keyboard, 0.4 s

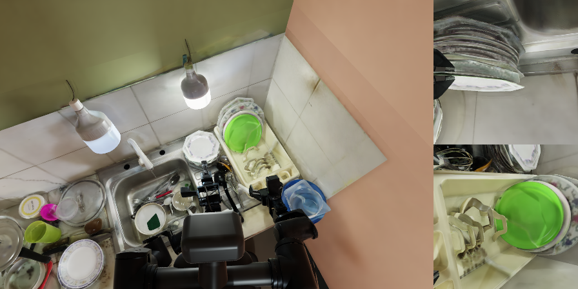R 191 1035 351, -16 58 80, 98 -1 20, 107. L -80 1094 472, -16 25 95, -4 -97 25, 4. Camera 1194, -1 88 47, 100 2 0

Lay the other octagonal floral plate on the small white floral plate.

L> f8 w2 x4
